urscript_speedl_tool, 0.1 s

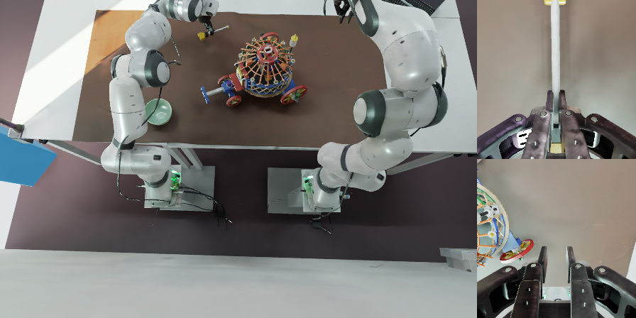R 406 767 750, 5 100 -2, 100 -5 -1, 24. L -148 1104 993, 17 98 9, 45 0 -89, 8. Camera 1142, 0 97 25, 100 0 0

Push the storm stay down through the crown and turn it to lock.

speedl(in_tool([0.000, 0.000, 0.000, 0.00, 0.00, 0.00]), a=5) # right
rq_move(188) # right
speedl(in_tool([0.097, 0.075, -0.193, 0.06, -0.01, 0.35]), a=5) # left
rq_move(255) # left
